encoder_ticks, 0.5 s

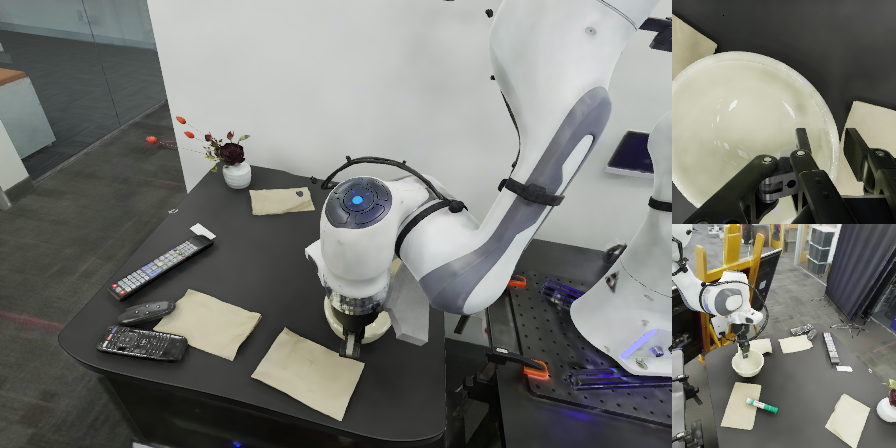R joints 19 25 -2 -134 -22 151 36, 454 127 47, -6 -21 -98, -1 98 -21, 31. Camera 450 513 608, 11 -77 -63, -98 -20 7
2266,2335,2028,518,1801,3765,2458,31

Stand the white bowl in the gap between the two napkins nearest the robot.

2257,2256,2055,517,1835,3687,2430,47
